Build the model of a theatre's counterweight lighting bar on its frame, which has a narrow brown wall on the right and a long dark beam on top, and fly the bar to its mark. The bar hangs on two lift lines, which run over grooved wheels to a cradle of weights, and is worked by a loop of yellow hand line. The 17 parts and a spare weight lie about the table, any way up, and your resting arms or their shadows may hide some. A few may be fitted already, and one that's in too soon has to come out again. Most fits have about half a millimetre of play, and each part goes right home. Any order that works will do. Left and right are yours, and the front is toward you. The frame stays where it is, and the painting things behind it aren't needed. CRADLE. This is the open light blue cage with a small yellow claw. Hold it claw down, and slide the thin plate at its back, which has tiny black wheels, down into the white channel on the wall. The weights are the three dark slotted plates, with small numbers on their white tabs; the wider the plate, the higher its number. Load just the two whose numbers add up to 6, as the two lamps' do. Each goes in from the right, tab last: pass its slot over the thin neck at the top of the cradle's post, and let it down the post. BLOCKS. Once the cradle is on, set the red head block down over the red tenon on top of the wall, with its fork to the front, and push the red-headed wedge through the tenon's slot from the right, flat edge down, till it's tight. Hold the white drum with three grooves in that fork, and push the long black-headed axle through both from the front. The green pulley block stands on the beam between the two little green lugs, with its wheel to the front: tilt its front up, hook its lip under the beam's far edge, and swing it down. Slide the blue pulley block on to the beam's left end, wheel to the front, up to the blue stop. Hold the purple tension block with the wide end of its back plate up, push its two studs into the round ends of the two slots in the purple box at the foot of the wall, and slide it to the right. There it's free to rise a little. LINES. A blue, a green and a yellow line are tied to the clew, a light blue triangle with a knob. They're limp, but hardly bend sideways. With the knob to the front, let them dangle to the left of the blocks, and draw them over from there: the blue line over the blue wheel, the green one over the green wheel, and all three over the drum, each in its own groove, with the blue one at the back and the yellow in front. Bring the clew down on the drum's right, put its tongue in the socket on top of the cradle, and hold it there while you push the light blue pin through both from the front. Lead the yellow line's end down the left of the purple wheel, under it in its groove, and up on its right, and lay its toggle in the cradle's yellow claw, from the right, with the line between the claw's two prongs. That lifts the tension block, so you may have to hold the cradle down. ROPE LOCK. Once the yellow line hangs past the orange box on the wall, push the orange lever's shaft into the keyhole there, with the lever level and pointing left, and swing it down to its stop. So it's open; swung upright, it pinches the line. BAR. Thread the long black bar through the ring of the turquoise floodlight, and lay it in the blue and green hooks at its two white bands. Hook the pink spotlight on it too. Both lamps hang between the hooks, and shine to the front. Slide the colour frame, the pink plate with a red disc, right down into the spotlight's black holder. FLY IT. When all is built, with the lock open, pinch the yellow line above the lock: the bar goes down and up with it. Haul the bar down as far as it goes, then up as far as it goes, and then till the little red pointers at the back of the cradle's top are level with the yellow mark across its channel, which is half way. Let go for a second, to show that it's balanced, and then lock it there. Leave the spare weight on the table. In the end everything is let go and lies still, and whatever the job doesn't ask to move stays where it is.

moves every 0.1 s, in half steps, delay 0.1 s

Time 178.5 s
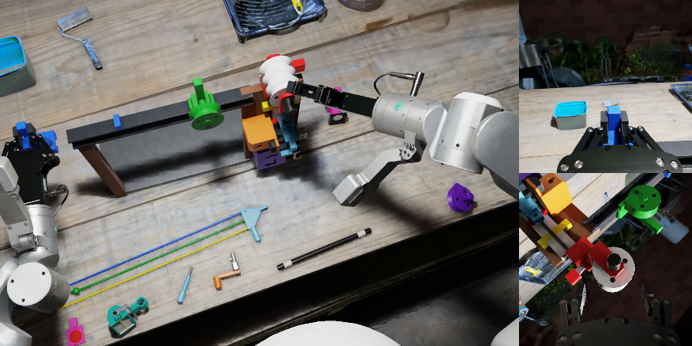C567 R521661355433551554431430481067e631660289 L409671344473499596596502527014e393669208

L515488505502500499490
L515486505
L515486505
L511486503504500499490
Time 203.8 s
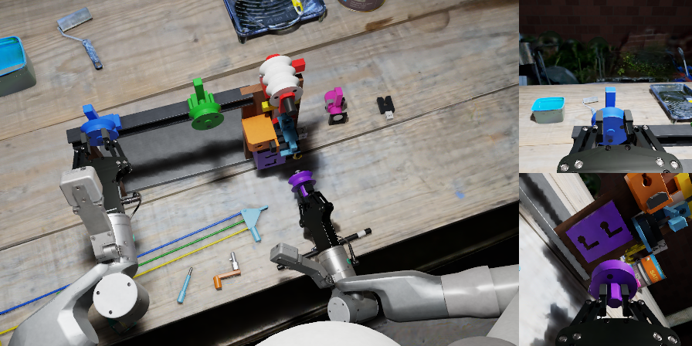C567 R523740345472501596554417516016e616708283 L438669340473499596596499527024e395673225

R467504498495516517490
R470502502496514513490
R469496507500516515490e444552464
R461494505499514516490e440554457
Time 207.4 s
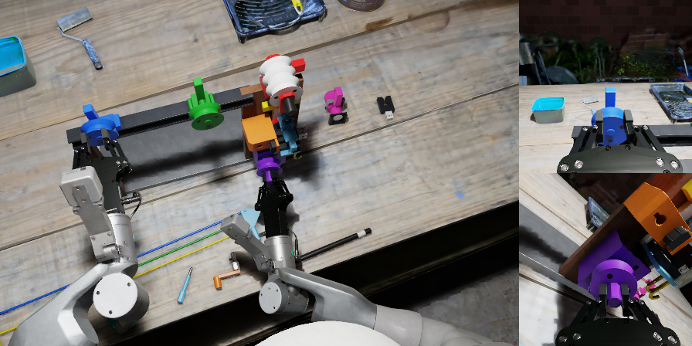C567 R508740352491502600570429508016e591732263 L438669340473499596596499527024e395673225

R500500500500488500490
R504500501500480500490
R506500502500476500490e560478510
R506500500500476500490
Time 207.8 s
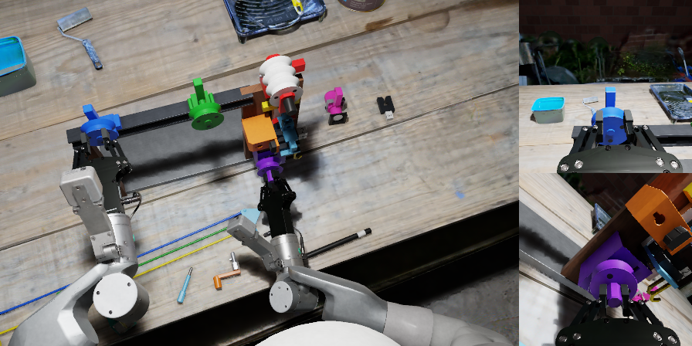C567 R509740353480502598569429515016e596730264 L438669340473499596596499527024e395673225

R504500499500486500490
hold
hold
hold
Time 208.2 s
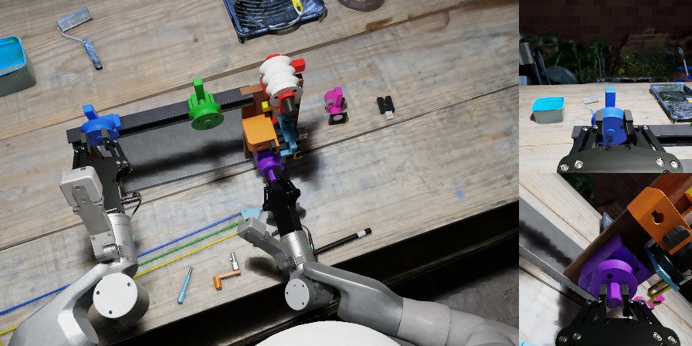C567 R510740353474502597568430520016e602728265 L438669340473499596596499527024e395673225

R498500501
R499500504501498498490
R498498506
R500498508
R501498504
R503498503
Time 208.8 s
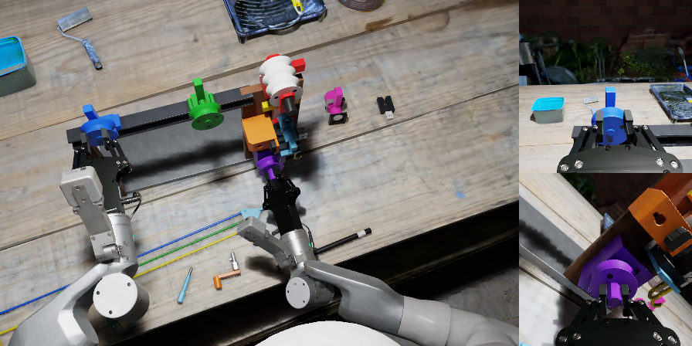C567 R509740354473502596567429520016e602727266 L438669340473499596596499527024e395673225

R505498504
R507498504
R509498505
R511498505500504500490
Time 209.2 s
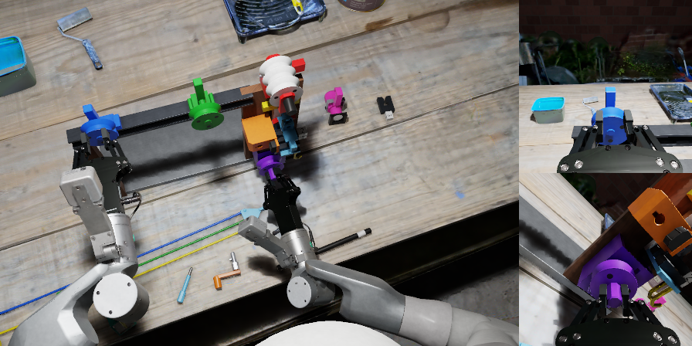C567 R510740354473502596568429521016e603727266 L438669340473499596596499527024e395673225

R515498507
R517500507
R515500507
R515500507
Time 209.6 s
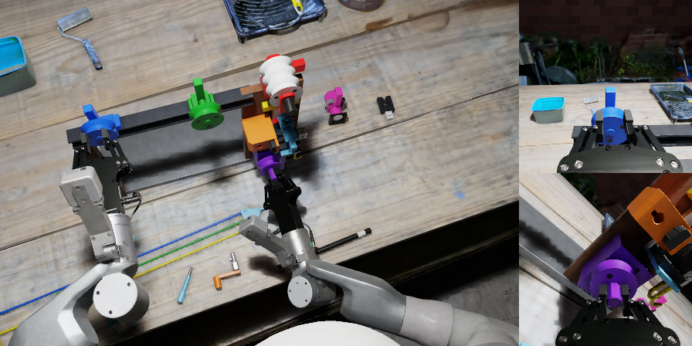C567 R510739354473503596568430521016e603727265 L438669340473499596596499527024e395673225

R515500507503504497490
R515500507503504497490
R515500507
R515500507
R515500507
R515500507
R515500507
R515500507
R515500507
R515500507
R515500507
R509500505502506499490
R505500504502506499490
R501500502503506497490
R498500501
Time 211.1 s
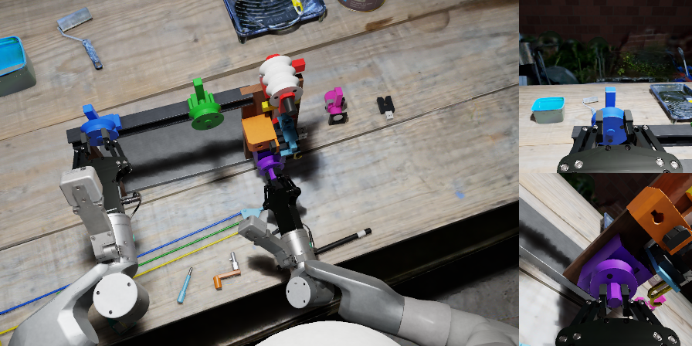C567 R510740354475502597568429519016e602728265 L438669340473499596596499527024e395673225

R499498504
R499498504
R501498504
hold
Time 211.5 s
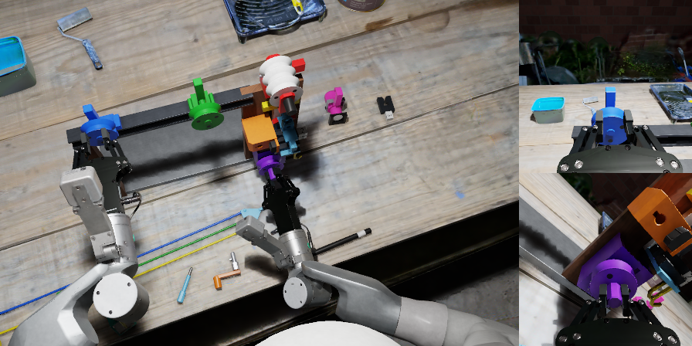C567 R509740354475502597568429518016e601728265 L438669340473499596596499527024e395673225

R501498502
R503498503
R505498504
R509498505
R511498505
R511498505502504501490
R511498503
R511498503500504500490
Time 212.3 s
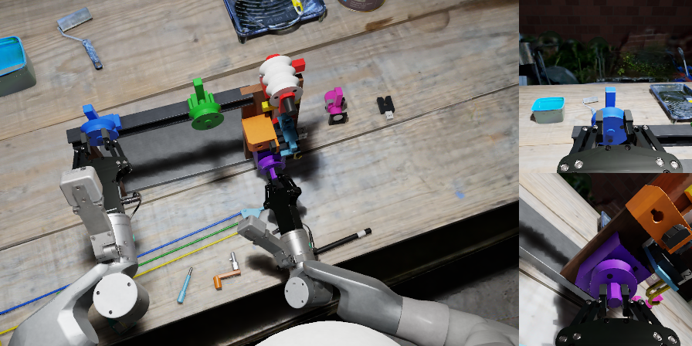C567 R511740354476501597568429518016e601728265 L438669340473499596596499527024e395673225

R511498505
R507498504
R507498504
R507498504
R507498504
R505498504
R505498504
R503498503
R503498503
R503498503
R503498503
R503498503
R503498503
R503498503
R503498503
R503498503
R507498504
R513498506498500499490
R515500507
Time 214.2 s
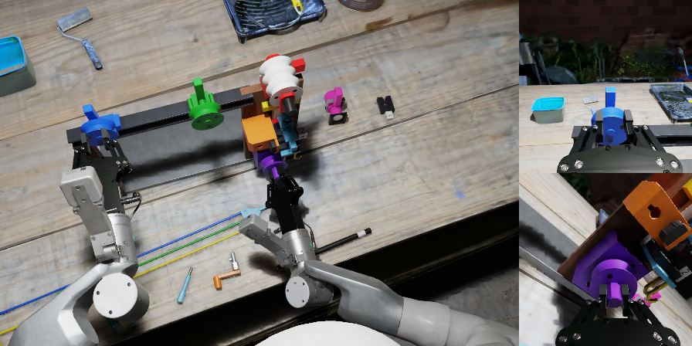C567 R512740355477502597568429518016e602728265 L438669340473499596596499527024e395673225

R513500506
R511500505501504498490
R511498505501506498490
R511498505500502500490
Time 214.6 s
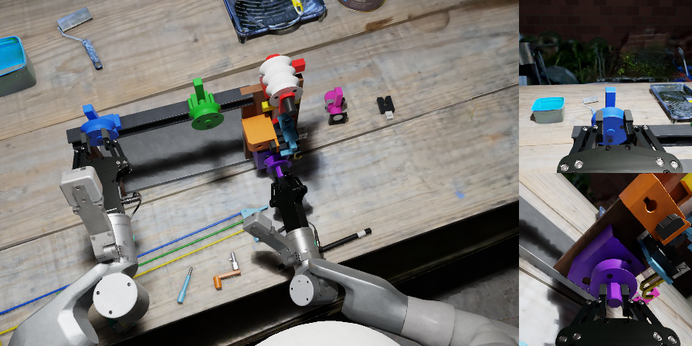C567 R514740355478503597568429518016e603727265 L438669340473499596596499527024e395673225

R515498507499500504490
R513498506
R513498506
R505498504503500497490
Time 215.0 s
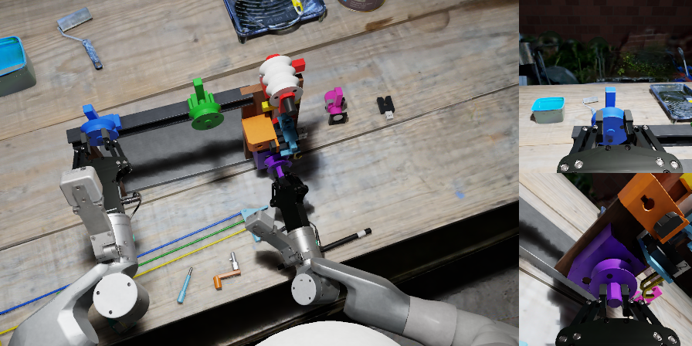C567 R514740355476504597569430520016e604727265 L438669340473499596596499527024e395673225

R499498502503496497490
hold
hold
hold
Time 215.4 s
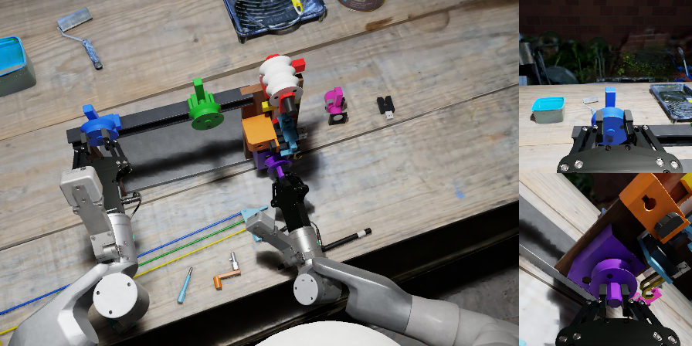C567 R514740355475503597568429520016e605726265 L438669340473499596596499527024e395673225

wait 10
R501498502502500499514
R501498502502500499512
R499498502500500500509
R497504497
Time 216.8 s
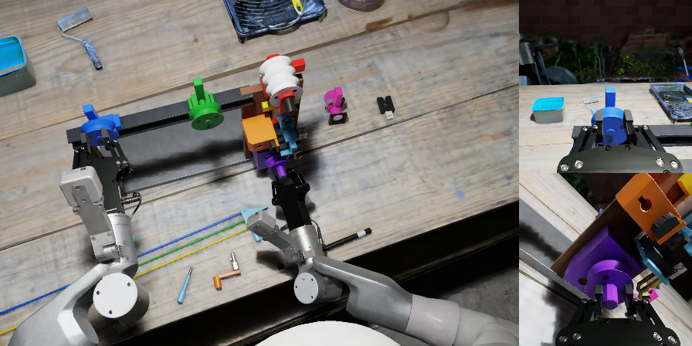C567 R515739356476502597568429519026e605726265 L438669340473499596596499527024e395673225

R497504497
R497504497
R497504497
R497502497
R497502497
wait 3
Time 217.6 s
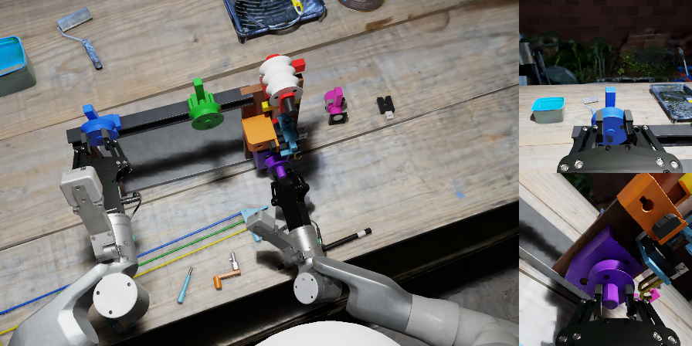C567 R514739356475503597568429519026e605726265 L438669340473499596596499527024e395674225

hold
R502500488 L509528492501500498509
R505502476 L517556484499502498509
R506500479 L519558485495502496506
R508500480 L518556482497502497500
R510498474 L523560480499504498500
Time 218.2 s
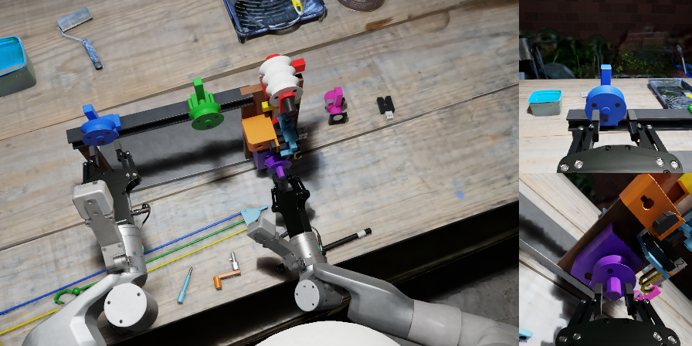C567 R515739351475503597568430520026e606726263 L441678337474499597597498526033e396677224

R511500470 L524574476497506497500e505540483
R508500480 L513550483e505534485
R506498493 L512554481494504498500
R504498501 L518556474498506499500
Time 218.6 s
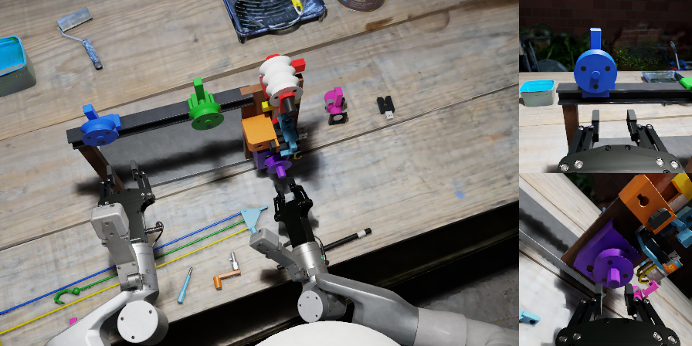C567 R516740347475503597568430520026e608726261 L445689333478500598597497522033e396682222

R504498501 L520570468496506499500
R504498501 L513552479
R504498501 L513548479496504501500e503524476
L515556471498508501500e503526468
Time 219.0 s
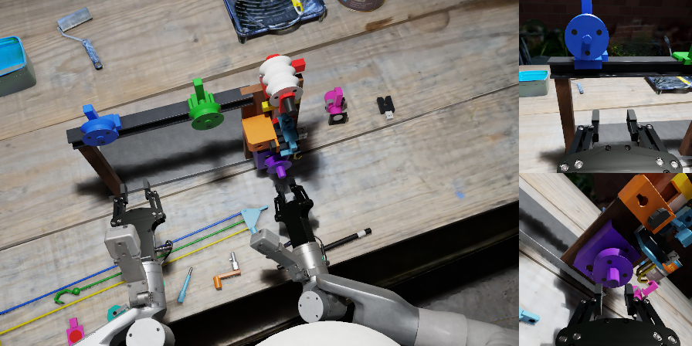C567 R516740347475503597568429520026e608726261 L449699329482501598598498518033e397686218

L515574465494508500500
L507552475496504501500
L507548475496506501500
L510556467495510503500
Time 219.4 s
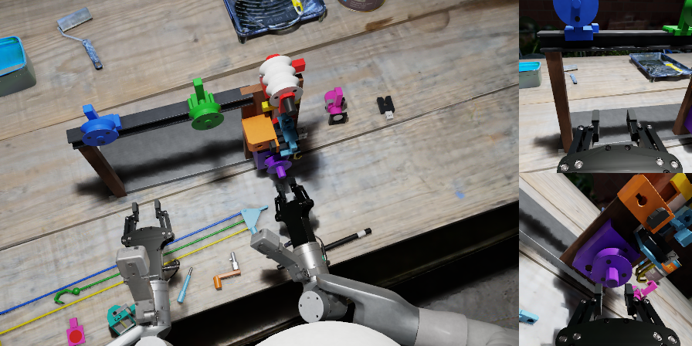C567 R516740347475503597568429520026e608726261 L452709323487502599599498513033e397689213

L510570461493510502500
L506548473496506501500e502510471
L505546470495508503500e502506467
L505554462495512503500
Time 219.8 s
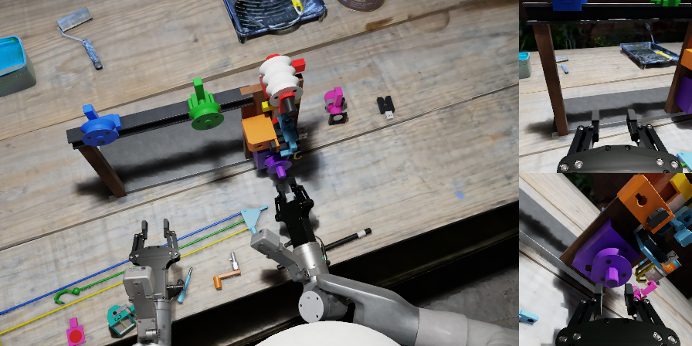C567 R516739347475503597568429520026e608726261 L455720316496505600600500504033e397689207

L505566456493512502500
L502546471495508503500
L502544467493510502500
L504550457495514503500
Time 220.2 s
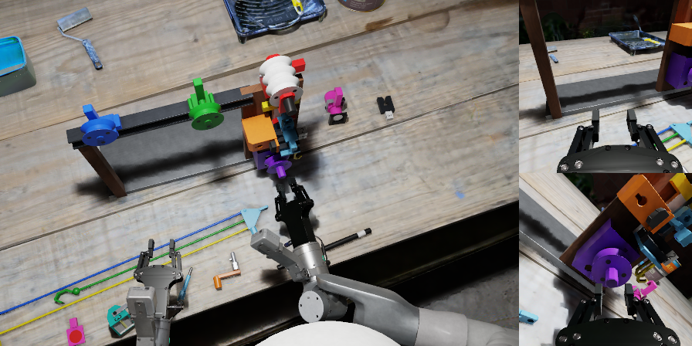C567 R516739347475503597568429520026e608726261 L456729310503507600600501497033e397688203

L501560448493516502500
L500542465493510502500
L498538464493510502500
L506540454494516500500
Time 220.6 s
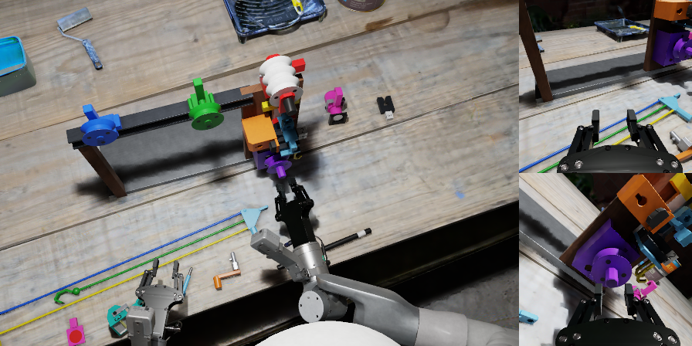C567 R516739347475503597568429520026e608726261 L458738300515512598599502485033e396685197

L500546450493516502500
L499536460495512503500
L498528466496510501500
L500520471496508499500
